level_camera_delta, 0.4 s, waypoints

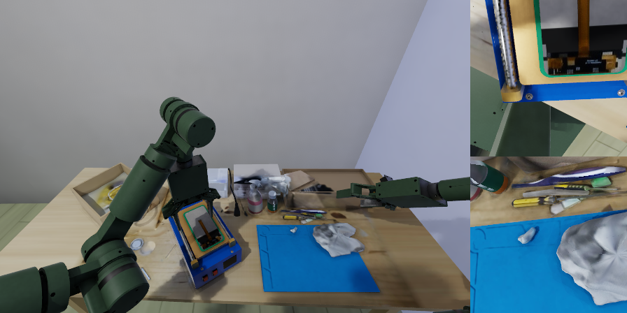R 350 481 434, -34 74 58, 91 42 0, 85. L -121 505 373, -1 100 -1, 88 1 47, 85. Base. Camera 696, 0 59 81, 100 1 0

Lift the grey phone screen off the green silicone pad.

R500500500 L500500500500500500500 B521498500
